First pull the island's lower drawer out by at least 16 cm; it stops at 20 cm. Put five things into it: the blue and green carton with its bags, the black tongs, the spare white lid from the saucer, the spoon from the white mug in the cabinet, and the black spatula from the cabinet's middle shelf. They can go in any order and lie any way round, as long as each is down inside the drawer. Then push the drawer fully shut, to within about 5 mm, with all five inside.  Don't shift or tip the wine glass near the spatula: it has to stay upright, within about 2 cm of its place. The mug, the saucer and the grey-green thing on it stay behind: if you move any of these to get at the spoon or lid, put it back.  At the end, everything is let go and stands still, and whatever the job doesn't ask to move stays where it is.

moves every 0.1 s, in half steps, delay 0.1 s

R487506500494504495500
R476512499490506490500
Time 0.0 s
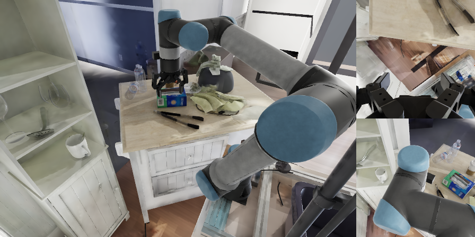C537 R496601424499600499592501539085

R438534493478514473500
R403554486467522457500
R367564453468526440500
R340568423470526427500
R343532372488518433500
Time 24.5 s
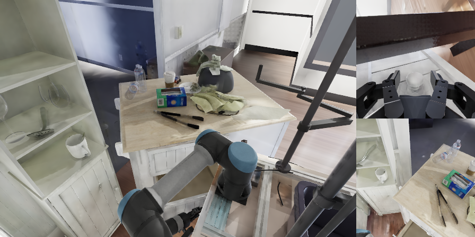C537 R536772389574540554459591489052

R373400403484498543500
R356364405480502553500
R358326436480504555500
R366298468482506557500
R388278508489502547533
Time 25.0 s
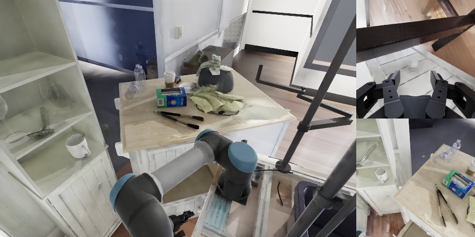C537 R517757375563559550441579483052

R410264539498496539533
R432258569508490526533
R451254591518484516533
R466256610528480506519
R476256623535478497500
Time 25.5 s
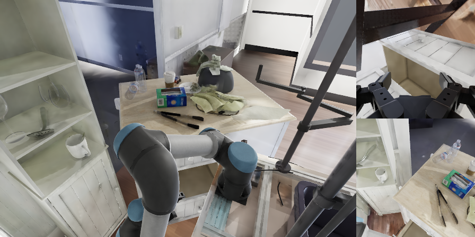C537 R503722380550569552428566481083

R484262636540476490500
R488266644547476485500
R489272655549476482500
R490278664553476480500
R493288676554476479500
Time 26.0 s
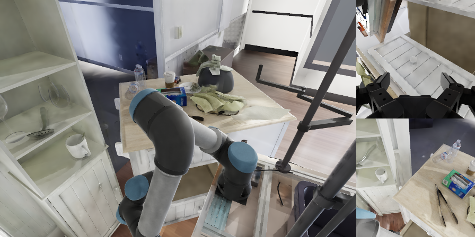C537 R501686400545554571433573487084

R494296685555476477500
R497308697555476477500
R500316704555476477500
R502328714551474476500
R503338719548474477500
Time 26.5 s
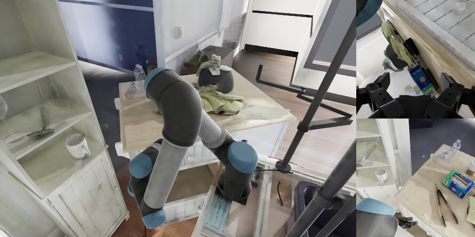C537 R500655428540526588442582502084

R504352728542470474500
R505364733535468474500
R506386742524466473500
R505404746514464473500
R510428747497464475500
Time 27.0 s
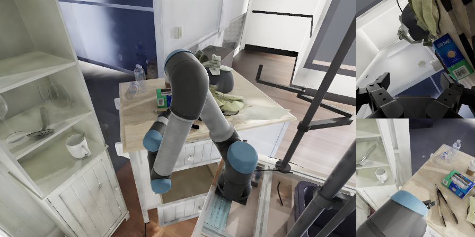C537 R499632462527501596452587513084

R512446747485464476500
R519470741469466481500
R525484736458468486500
R537504728446472489500
R546516717438476493500
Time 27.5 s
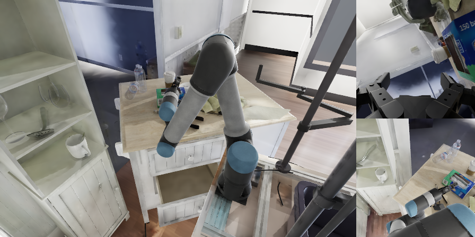C537 R500623499509506599461592498084

R554524703431480495500
R559528689426484498500
R560532675422486500500
R561536663419488501500
R557544652414490500500
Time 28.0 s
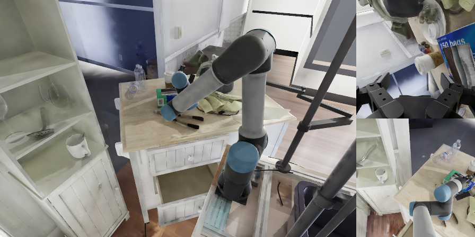C537 R506627530499540592467586462084

R553550644413492499500
R549562636410492499500
R545572628408494498500
R544584620407494499500
R543592611406494501500
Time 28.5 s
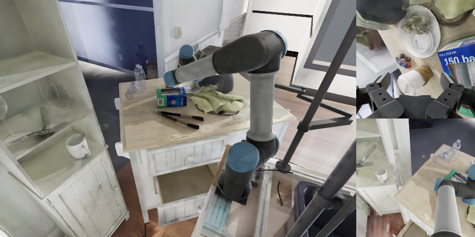C537 R513634552496576565471561426084

R544600600405494503500
R547606589404494507500
R550608573407496509500
R552606560409498513500
R547590541425500513500
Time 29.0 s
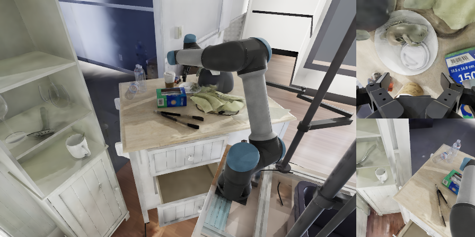C537 R519650567493598516473514405084

R542572527440500512500
R531550516460500510500
R521534509475500506500
R514522505486500505500
R508516503493500502500
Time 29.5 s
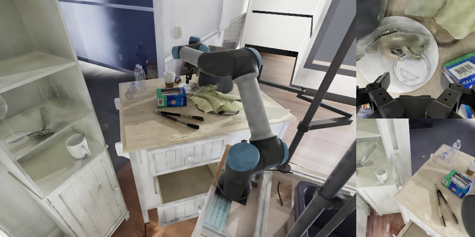C537 R523658570488599492473489404084

R505512504
R505510504
R503508502
R503506502
hold
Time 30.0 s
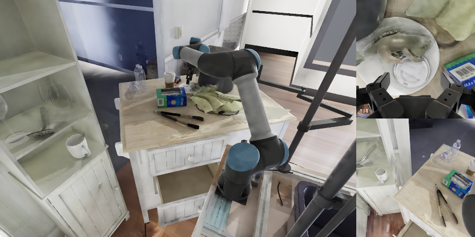C537 R524659571488599490473487405084

hold
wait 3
R494506501
R492514501
R484538505502502501500
R474562508
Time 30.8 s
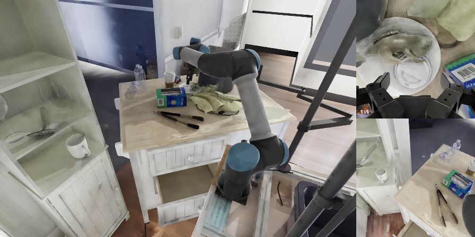C537 R524660571487599490473487405084

R472572506
R475574503
R478568499
R482562497
R486550495
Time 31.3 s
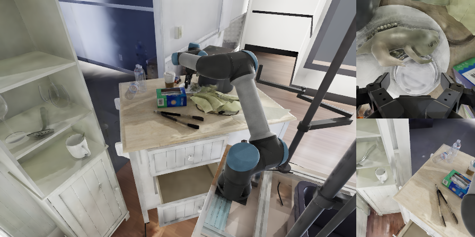C537 R521669572487599491472488405084

R489540494
R492526494
R494518495
R495512496
R495510496
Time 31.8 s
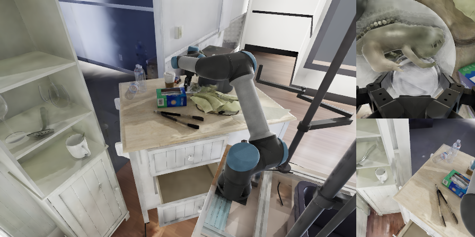C537 R520674572487599491472488405084

R495508496
R496508495
R496508495
R496508495
R495510494
R495510494
R495510494
R495510494
R495510494
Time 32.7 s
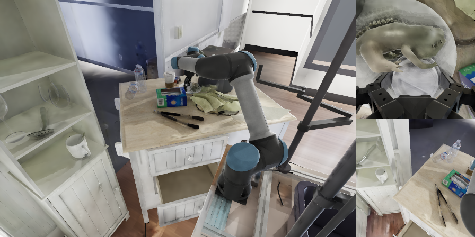C537 R520675572487599491472488405084

R496510495
R495512496
R495512496
R495510496
R496510495
R496510495
R496510495
R496510495
R500500500500500500500
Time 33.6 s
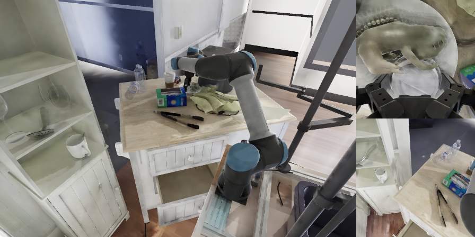C537 R520675572487599491472488405085

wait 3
R500500500500500500460
R500500500500500500460
R500500500500500500460
hold
R501498498500500500460
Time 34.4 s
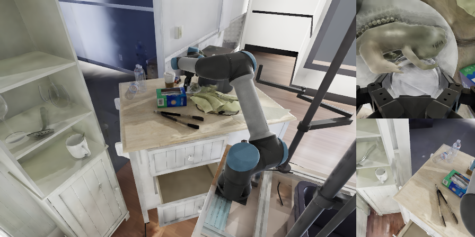C537 R520675572487599492472488405082

R501496498500500500460
R501496498500500500460
R501496498
R501498498
R501498498
R501496498
R501492498
R501486498
R488474503
R472464506
R470412502500498500490
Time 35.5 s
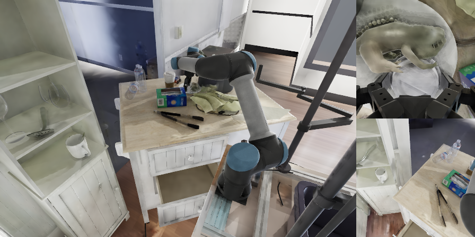C537 R519674572487599491472488405082

R471366498500494500490
R471350450503466500490
R469346403507438500490
R465366352510408500490
R462390317512388501490
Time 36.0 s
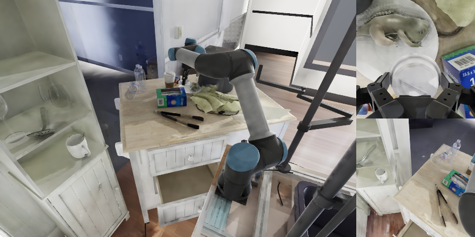C537 R515656566488599491488489401082

R461410294513374503490
R460422283513368503490
R459434277513364503490
R457440273513364503490
R456450272513366503490
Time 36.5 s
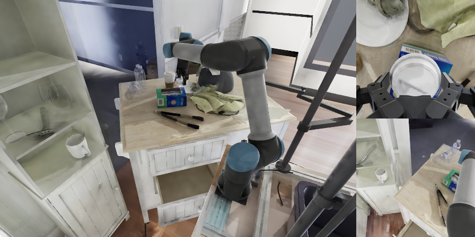C537 R509644538493599490545495411082

R454460271513368503490
R453470269513370503490
R451480271512372504490
R450492270510374503490
R449500271509378505490
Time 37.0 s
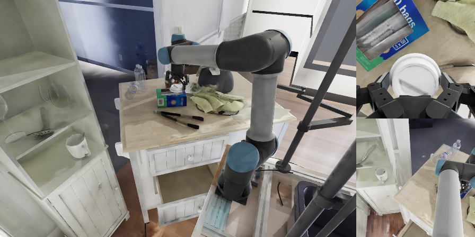C537 R500639500497600494594500466082

R447508270509380505490
R446512272508382503490
R446514272508382503490
R446516272508382503490
R446516272508382503490
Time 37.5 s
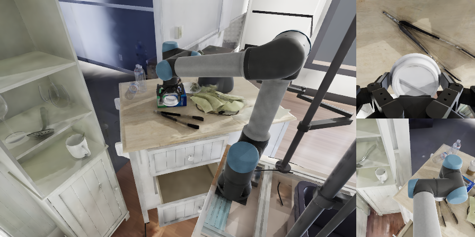C537 R492640469499600496598502522082

R446516272508382503490
R446522275506382505490
R448526276506382505490
R453550282506380505490
R456570288506380505490
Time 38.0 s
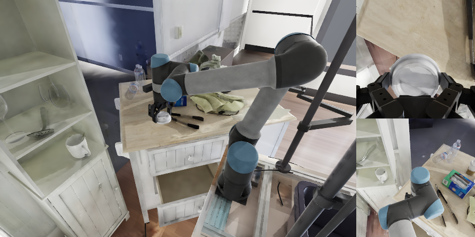C537 R484643435499600499567502574082

R467610313506384505490
R477642336506388505490
R493676378504402505490
R505698411502414504490
R515714444500426503490
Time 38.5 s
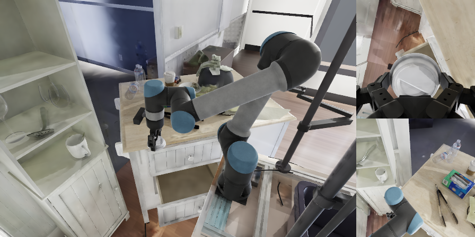C537 R478664407496600500510500600082

R524724465500436503490
R531728483500446503490
R535728494500454503490
R542728507500466503490
R548726517499476504490
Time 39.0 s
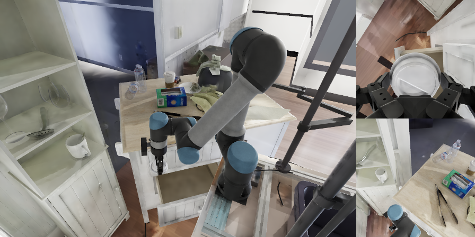C537 R481695403495600499482500598082

R553724526499486504490
R556722533499492504490
R556722535
R553724536499498504490
R544726534
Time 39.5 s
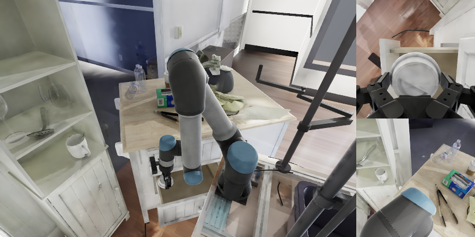C537 R488729407493600498474500597082

R534730531
R525732527
R518734526
R510712520
R504690518499500502490
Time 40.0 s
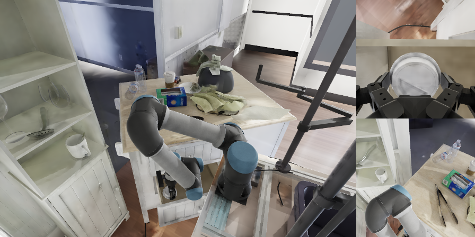C537 R492763411492600498473500596082

R499658514499500504490
R494632511
R493600510
R492574507
R494548505
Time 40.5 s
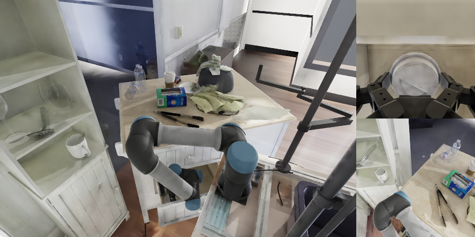C537 R492788413491600498473500596082

R495528504
R496514502
R497506500
hold
hold
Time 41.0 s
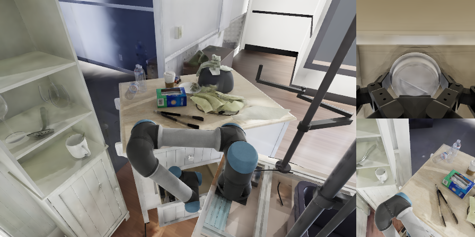C537 R492791414491600498473500596082

hold
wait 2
R500498500500500500514
hold
R485500496498500506500
R470500492494500511500
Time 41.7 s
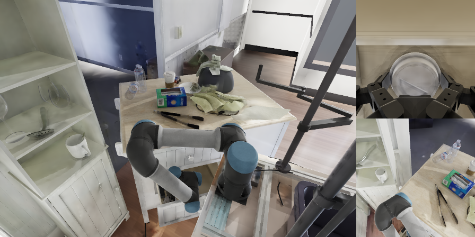C537 R491791414490599498473500596082

R457500487493500515500
R448502485491500518500
R459502488492500514500
R470502492494500511500
R485490496496500505500
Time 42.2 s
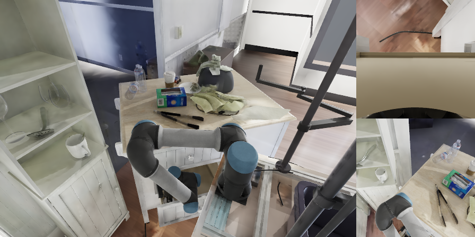C537 R486791412483598494473501596085

R497478500
R509444502
R515412504
R521364499502500497500
R525326494503500492500
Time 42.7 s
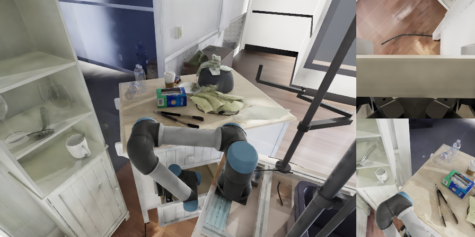C537 R485786412482598493474502596085

R527298488506500489500
R528280484508500486500
R517274478508500486500
R506270472507500488500
R488272466506500489500
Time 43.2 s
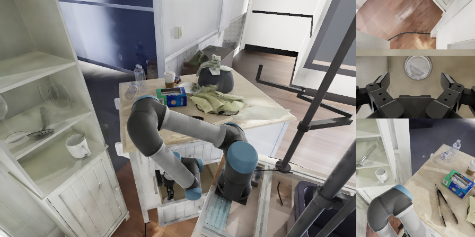C537 R488756410487599496474501597085

R474274462505500491500
R462274458503500492500
R456276456504500495500
R454276452510498497465
R455276450513498500465
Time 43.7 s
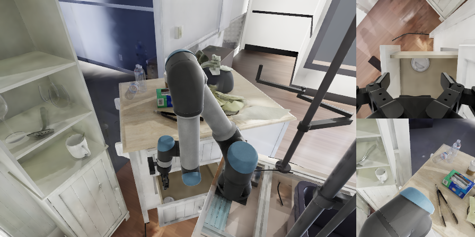C537 R483723405492600498474500597085

R455274447520496503465
R455274443526494505490
R455274440534494508479
R456274439540492510494
R446276439543492513500
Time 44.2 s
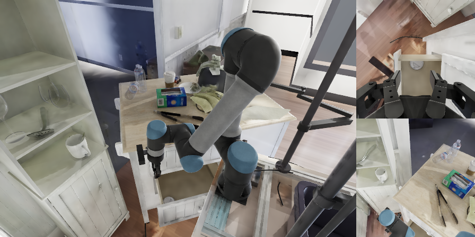C537 R475686396490599511472487595050

R436278438545492514500
R413288443545490514500
R393296446545490514500
R368312452543492513500
R350324456540492513500
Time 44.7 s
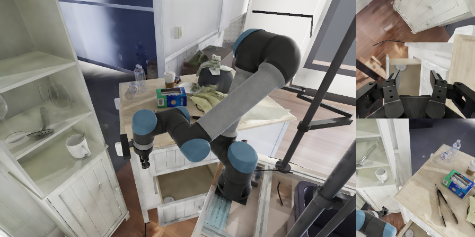C537 R464658388483594530470466589050

R330344463537492511500
R316358467534492511500
R304374473533494510500
R297384475531494509500
R292392479531494509500
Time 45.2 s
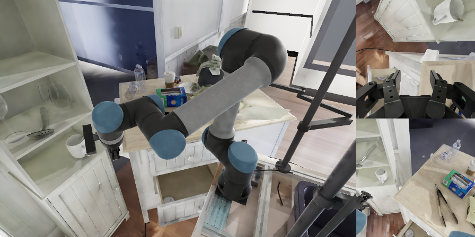C537 R435633382476584548469446579050

R288396481530494508500
R287398482530494508500
R285400484530494508500
R293402484530494508500
R299406487530496508500
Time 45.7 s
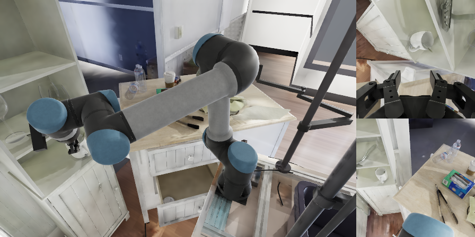C537 R407619379471576558470435570050

R335422489524496505500
R368438492519496505500
R414460494513498503500
R447476497509498502500
R471488498
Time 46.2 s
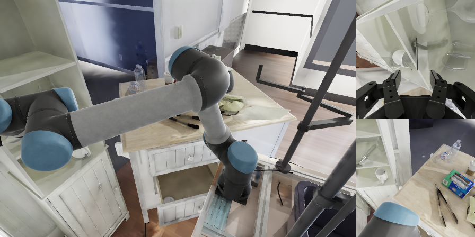C537 R383607378468568566470427561050

R486496499
R493498500
hold
hold
hold
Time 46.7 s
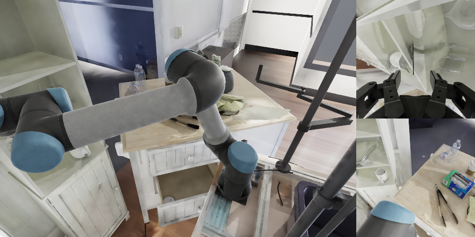C537 R381606378467567567470425560050

hold
hold
R496508505498500499486
R490516510498500499486
R475536523500498500486
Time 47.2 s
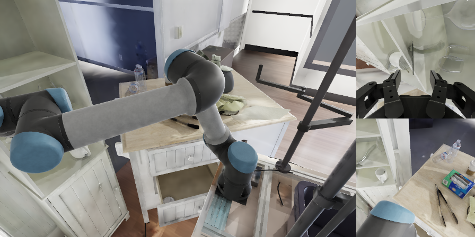C537 R380607378467567567470425560050

R459554534499496502490
R453566545
R451572551
R457568553
R464564553
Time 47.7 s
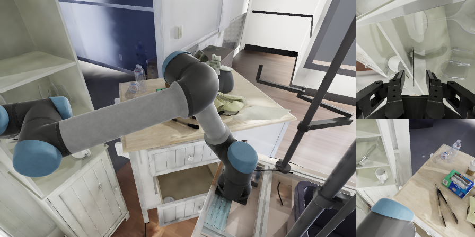C537 R374615384466567566470425559036

R474552543
R480542535
R489530521
R493520512
R498512506
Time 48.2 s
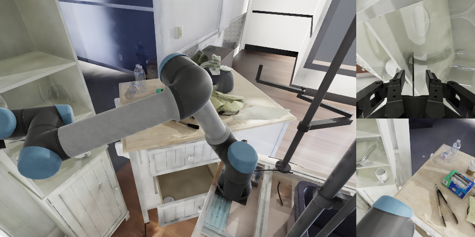C537 R371620389466567566470425559036

R500508503
R502506501
R502506501
R500504500
hold
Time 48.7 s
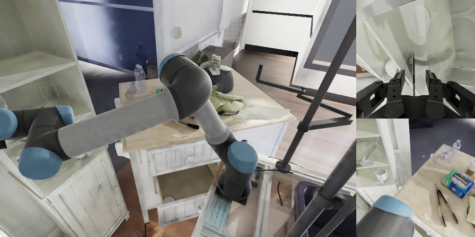C537 R370621390466567566470425559036

hold
hold
hold
R500500500500498500464
R500500500500498500464
R500500500500498500464
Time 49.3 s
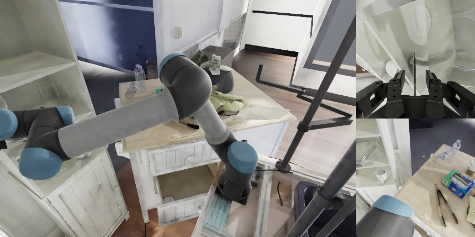C537 R370622390466567566469426559036

hold
R502498501500500500478
R502496501500500500493
R502496501
R500496500
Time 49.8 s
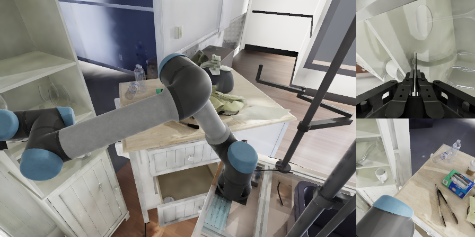C537 R370622390465567566469426559003

R500496500
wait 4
R504488498
R508480496
R525460487
R543442477
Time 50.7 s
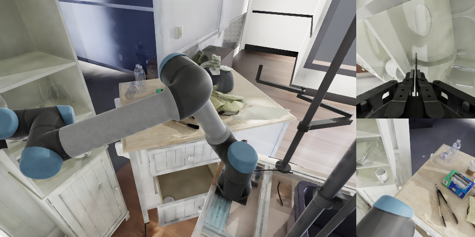C537 R371621390466567566469426559003

R592444452
R636454431
R673468413
R698480403498500499497
R709486398
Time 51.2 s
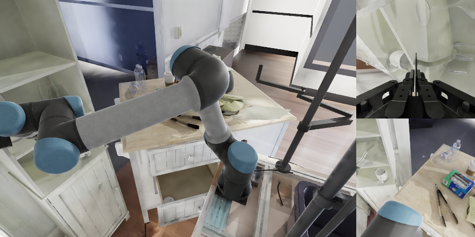C537 R385613382466567566469426560003

R716490396
R720494404497506498497
R725496410496514499497
R720506447487538500497
R714512480480562503497
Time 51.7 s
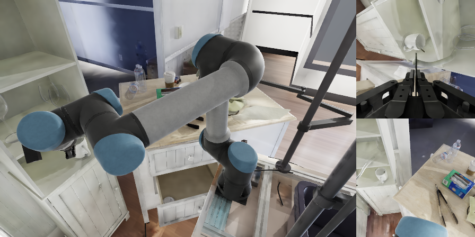C537 R417611367468569565471427562003

R691518521476582505497
R670522547472596506497
R652526564471604505497
R638528573470606507497
R630532577468608506497
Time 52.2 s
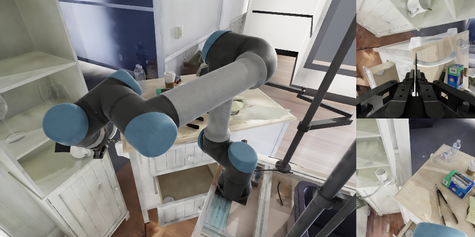C537 R445613370493577564502436577003

R625536581468610506497
R622552581467610507497
R619564581468610508497
R615594580469610511497
R609620581469608511497
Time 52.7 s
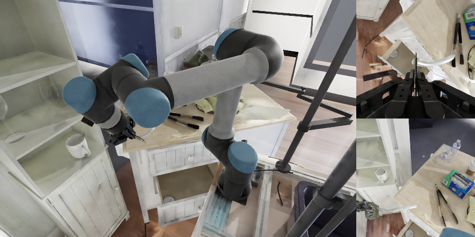C537 R464619382521587545548451573003

R594658575472598514497
R579686568476588515497
R562710557481572515497
R549726551486558515497
R542734544490546513497
